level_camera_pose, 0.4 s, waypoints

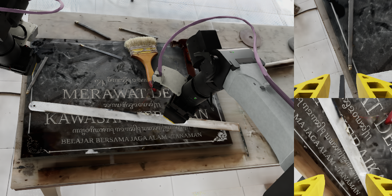R 200 581 334, -19 97 12, 44 -2 90, 47. L -203 609 419, 5 96 27, 98 0 -18, 31. Camera 719, 19 84 51, 98 -22 0
R550645334481597512544498590047 L449652355505596527598500482031

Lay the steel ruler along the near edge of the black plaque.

R535663338471596500502500600046 L456663364505596528598500481030
